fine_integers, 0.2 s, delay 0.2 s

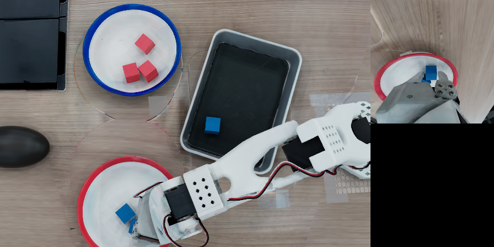R 296 130 26, 34 13 -93, 18 96 20, 24. Camera 234 124 666, 0 -21 -98, -100 -2 0
29559,12978,2586,3006,27793,2411,2402

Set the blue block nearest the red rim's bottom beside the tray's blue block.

29750,12816,2611,2989,27745,2442,744
